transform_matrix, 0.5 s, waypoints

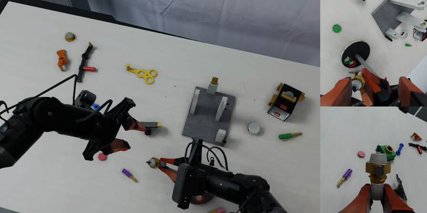R 255 1 157, 19 86 -48, 92 1 39, 13. L 281 89 237, 25 -59 -76, 68 -45 57, 52. Camera 68 -32 895, 41 10 -91, 25 -97 0
right matrix: -0.343 0.920 0.190 0.255 0.512 0.013 0.859 0.001 0.788 0.392 -0.475 0.157; gripper: 0.013
left matrix: 0.689 0.680 0.249 0.281 0.663 -0.455 -0.595 0.089 -0.292 0.575 -0.764 0.237; gripper: 0.052

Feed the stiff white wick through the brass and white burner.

right matrix: -0.324 0.942 0.089 0.230 0.460 0.074 0.885 -0.004 0.827 0.328 -0.458 0.148; gripper: 0.010
left matrix: 0.688 0.681 0.249 0.281 0.664 -0.454 -0.594 0.089 -0.291 0.574 -0.765 0.237; gripper: 0.053
